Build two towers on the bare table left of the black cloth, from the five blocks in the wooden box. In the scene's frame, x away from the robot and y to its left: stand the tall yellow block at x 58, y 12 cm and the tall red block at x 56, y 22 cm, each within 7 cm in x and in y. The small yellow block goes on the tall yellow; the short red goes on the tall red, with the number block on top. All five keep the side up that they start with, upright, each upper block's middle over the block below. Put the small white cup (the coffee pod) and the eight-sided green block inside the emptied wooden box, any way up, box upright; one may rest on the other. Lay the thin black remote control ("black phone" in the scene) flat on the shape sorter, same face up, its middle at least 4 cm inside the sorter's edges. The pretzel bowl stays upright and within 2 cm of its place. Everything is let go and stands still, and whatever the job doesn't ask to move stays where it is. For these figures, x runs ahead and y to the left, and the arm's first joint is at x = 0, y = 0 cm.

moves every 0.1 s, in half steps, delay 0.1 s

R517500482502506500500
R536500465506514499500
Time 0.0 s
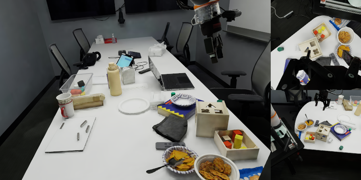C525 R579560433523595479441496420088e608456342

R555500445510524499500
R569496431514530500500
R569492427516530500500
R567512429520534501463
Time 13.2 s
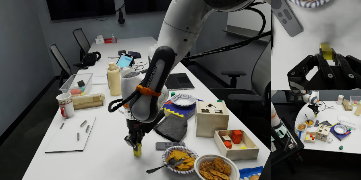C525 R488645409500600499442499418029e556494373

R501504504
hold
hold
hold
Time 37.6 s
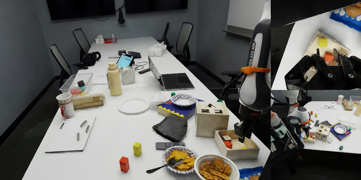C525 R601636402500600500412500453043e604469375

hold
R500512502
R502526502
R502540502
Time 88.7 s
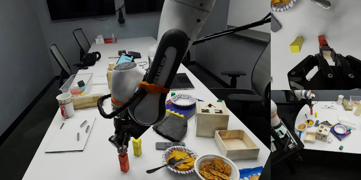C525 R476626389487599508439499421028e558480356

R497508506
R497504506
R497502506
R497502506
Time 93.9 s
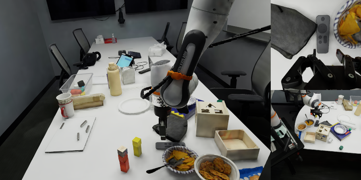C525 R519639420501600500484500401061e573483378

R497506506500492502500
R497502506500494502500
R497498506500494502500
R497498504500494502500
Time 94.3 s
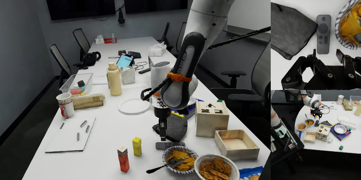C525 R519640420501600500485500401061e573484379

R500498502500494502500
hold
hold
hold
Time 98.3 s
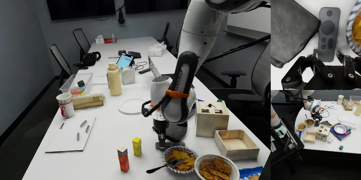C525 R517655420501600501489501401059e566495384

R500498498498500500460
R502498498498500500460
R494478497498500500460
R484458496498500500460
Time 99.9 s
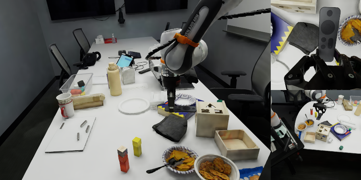C525 R533610433501600501480502402046e589467368

R564476501498500502490
R568482508
R581482516498500502490
R565484512
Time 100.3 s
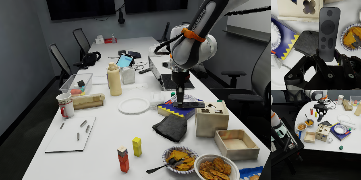C525 R543608436501600501478501402046e594465366

R570486516498500502490
R572488517500500502490
R582488522500502502490
R565488514
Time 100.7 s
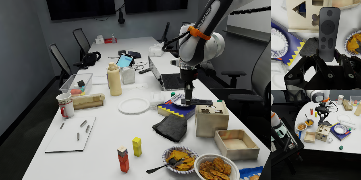C525 R553609441501600500477501403046e597465367

R566492516
R568496518
R564498518499498504490
R562508519
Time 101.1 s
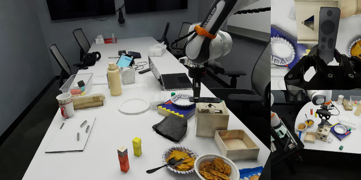C525 R564609446502600500475501403046e599465368

R552516516
R540522514501500504490
R525530512
R511532510
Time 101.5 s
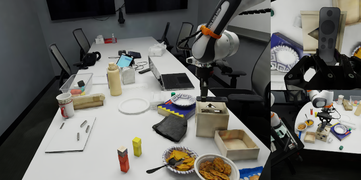C525 R572611448502600499474500403046e601466369

R501530506501496504490
R499526506501496504490
R499520508503496505490
R498516512503496505490
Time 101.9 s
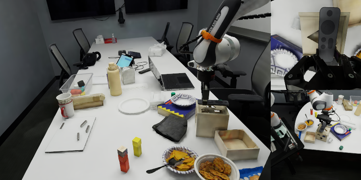C525 R574615448502600498473499404046e601468372

R500516512504496503490
R498518512504496503490
R498516512504496503490
R499510510504496503490
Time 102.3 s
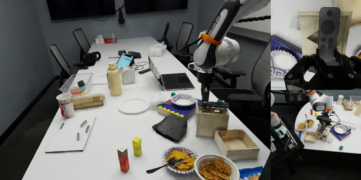C525 R574618448501600498473499404046e601469374

R499504510504494503490
R498500512504494503490
R498498512506494503490
R499500510506496503490
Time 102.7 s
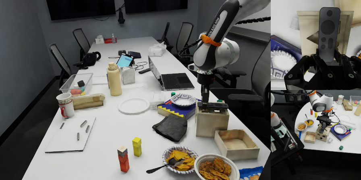C525 R574619448501600498473499404046e601469375

R499500508
hold
hold
R499500496
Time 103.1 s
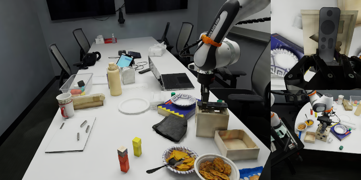C525 R574619450500600500475500403046e601470375

R499500496
R499500496
R499500496
R501500496
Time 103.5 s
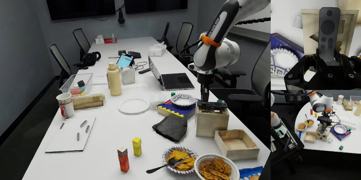C525 R573619450500600501475501403046e601470375

R501500496
hold
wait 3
R500496500500500500519
R500496500500500500519
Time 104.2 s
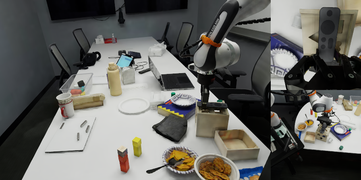C525 R573619449500600500475500403046e601470375

R500496500500500500519
R500494500500500500513
R504474503
R505454505
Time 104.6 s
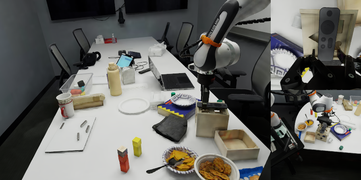C525 R573619449500600501475500403065e601469375

R525444524
R543444539
R554452546
R562468560494502497488
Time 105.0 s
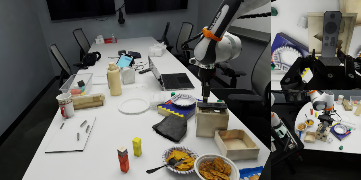C525 R576612453499600503475502403065e602467372

R565482566494502497488
R564492572494502499490
R546502557494502499500
R546510561494502499500
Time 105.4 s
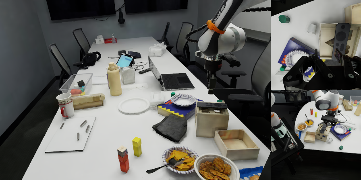C525 R585607461500600503474503403053e605467372

R549514566494502499500
R556516575494502501500
R547516564494500501500
R549520566492502501500
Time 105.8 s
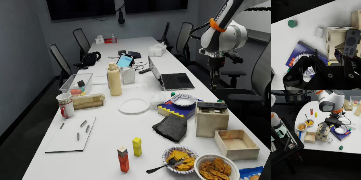C525 R593606470500600503473503404053e607470376

R550522570492502501500
R557522577494502501500
R545522563494502501500
R549530566494502501500
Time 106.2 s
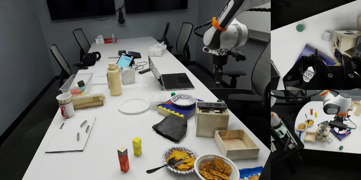C525 R600606479500600503472503404053e610474381

R551538568494502501500
R558544575494502501500
R546540561494502501500
R544554559494502501500
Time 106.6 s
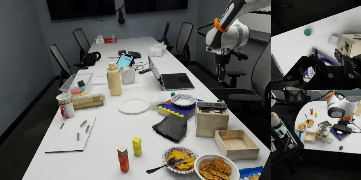C525 R608609487500600503472503404053e612479387

R542566559494502501500
R547576564494502501500
R539566550494502501500
R534578543494502501500
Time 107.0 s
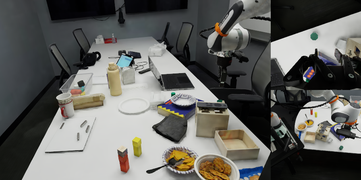C525 R614615494501600503471503404053e614486393

R529584537494502501500
R525588534494502501500
R524582532
R521576525
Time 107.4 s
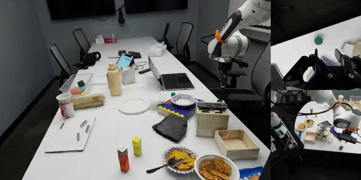C525 R617624498500600501471501404053e616494398

R515566520
R514558518
R512550516
R512546514
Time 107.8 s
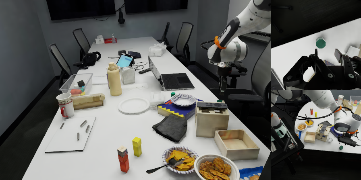C525 R618631500500600500471500404053e616500402

R512542512
R512542512500504500500
R512540512
R512540512
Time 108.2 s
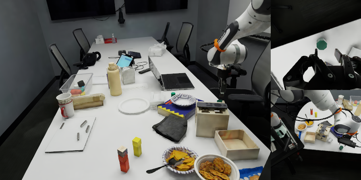C525 R618635500500600500471500404053e616503403

R511534510
R511528510
R509524509
R509522507
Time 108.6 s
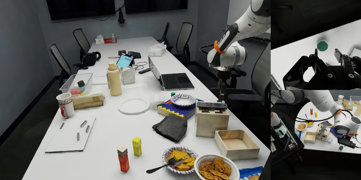C525 R618637501500600500471500404053e617504404

R509522507
R509522507
R509520505
R507514505
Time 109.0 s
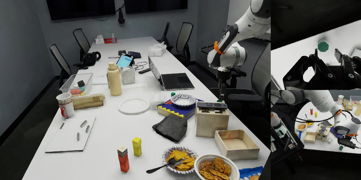C525 R619638501500600500470500405053e617505404

R503508505
hold
R496496501
R496494497
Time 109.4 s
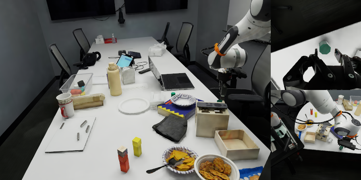C525 R620640502500600500469500405053e617507405

R497496495
R497496495
R499496496
R501496494
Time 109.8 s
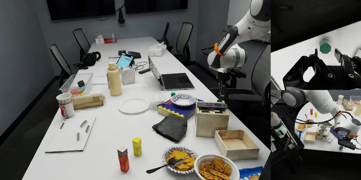C525 R620640502500600500469500405053e617508405

R501498494
R501498494
R501498494
R495506495500498500500
R490514497500496500500
R490528497
R494538499
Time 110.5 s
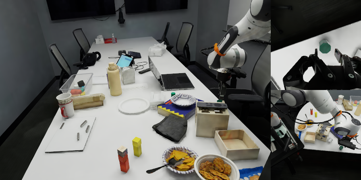C525 R619640502500600500470500405053e617508405

R498538500
R499538506
R501536510
R500532512
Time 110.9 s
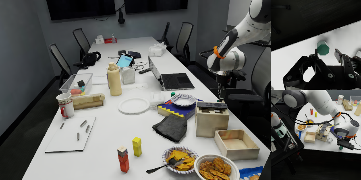C525 R618644500500600499470499405053e617509406

R502532514
R502526516
R502526516
R500532514
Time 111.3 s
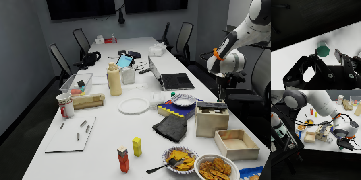C525 R618646500500600499470499405053e618511406

R500536512
R500534512
R500532512
R500522516
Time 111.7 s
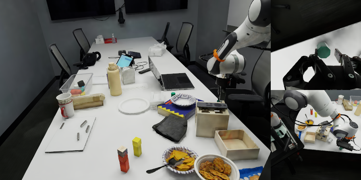C525 R618648500500600499470499405053e618512407

R502514516
R502510516
R500510514
R501508508
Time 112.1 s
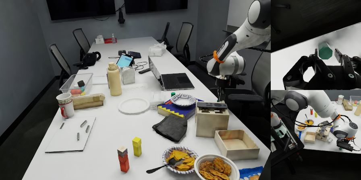C525 R618649501500600500470500405053e618514407

R499506504
hold
hold
hold
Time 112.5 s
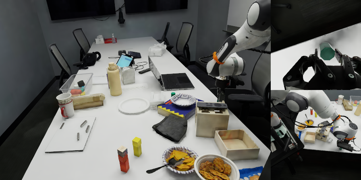C525 R618651502500600500470500405053e618515407

hold
R504498499
R504498499
R504498499
R502498498
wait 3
R500498498498500500460
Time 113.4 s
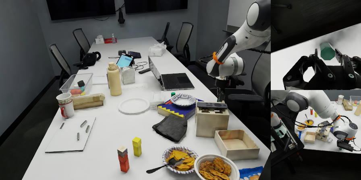C525 R618651502500600501471501404053e617515407

R500496498498500500460
R500496498498500500460
R500496498498500500460
R501474496498502500463
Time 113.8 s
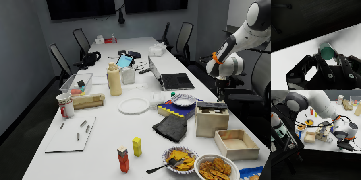C525 R618651502500600501471501404037e617515407

R501450496498502500463
R499410492498512500463
R498376486498520502490
R493352467498534502490
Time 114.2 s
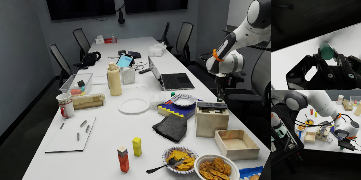C525 R619645504501600501470502405037e617512406

R487338450496542501490
R481340422496550501490
R476346403496554501490
R471364379495558503490
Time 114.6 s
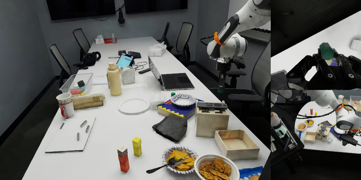C525 R619625504501600502456502410037e616499401

R477410394495544503490
R477420381495546503490
R477442381498544502490
R474450377498546502490
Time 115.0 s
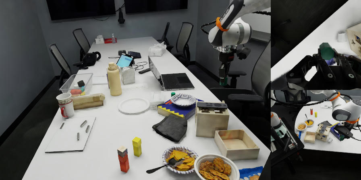C525 R615607491501600500436501424037e612481389

R471454381500544502490
R469462382502544502490
R469470382504544503490
R470476384504542503490
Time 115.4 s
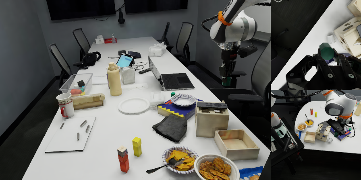C525 R612601477501600498422500438037e610472379

R471482382504542501490
R471486382506542501490
R470488384506544501490
R471488382506542501490
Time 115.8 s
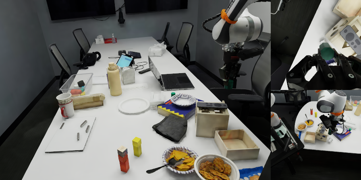C525 R608600463501600498411500453037e608465369

R471488382506540501490
R472488385506540501490
R481488410506530501490
R481490410504530501490
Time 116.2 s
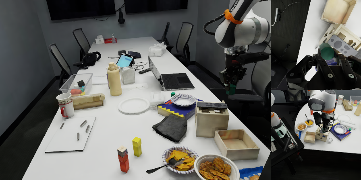C525 R604600448500600498405500470037e608460359

R481494410504530501490
R478496402504532499490
R482496418506526499490
R480500416506524499490
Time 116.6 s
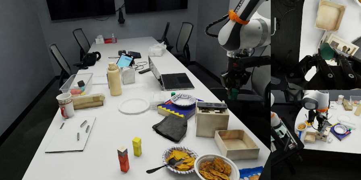C525 R601600436500600497401499483037e608458351

R479506412506524499490
R478512404506526499490
R481510422506520499490
R484530443506516499490
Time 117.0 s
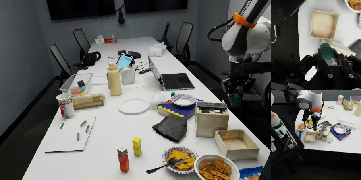C525 R598603425500600497400499494037e608456345

R489552462506512499490
R492576471506512499490
R493594479504508499490
R492606487502506498490
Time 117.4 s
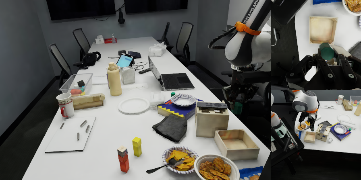C525 R597609419499600499400499499037e608457346

R493612495
R492588499
R489586504
R488586510
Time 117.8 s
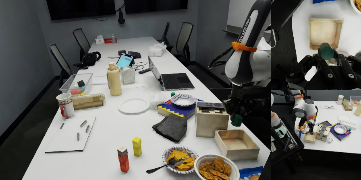C525 R598623416500600499400500500037e605461361

R486586510
R487586508
R485566508
R485558508
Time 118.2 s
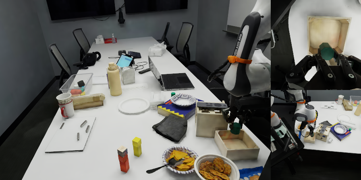C525 R598633416501600499400501500037e603468373

R485548508
R485540508
R485536506
R485532504
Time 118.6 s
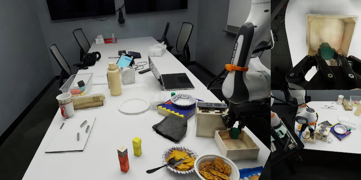C525 R598640417501600499400501500037e601473380

R483530504
R483526504
R483524504
R483524504
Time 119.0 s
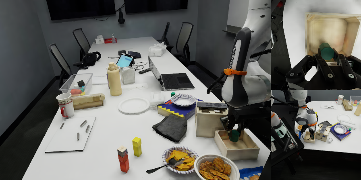C525 R598643417501600499400501500037e601476384

R483524504
R484518502
R484512502
R484508502
